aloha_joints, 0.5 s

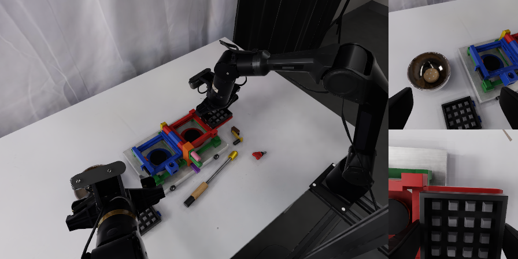R joints 16 113 -83 -5 57 23, 392 -151 85, 18 -3 -98, 4 -100 3, 84. L joints -18 49 -35 -1 29 2, 260 224 228, 75 -19 -64, -27 -96 -3, 93. Camera 0 227 697, 49 -37 -79, -60 -80 0
[-0.317, 0.853, -0.612, -0.023, 0.512, 0.028, 0.93, 0.278, 1.972, -1.455, -0.090, 0.991, 0.402, 0.84]

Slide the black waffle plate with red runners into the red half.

[-0.317, 0.853, -0.612, -0.023, 0.512, 0.028, 0.92, 0.306, 1.989, -1.470, -0.077, 0.987, 0.422, 0.69]
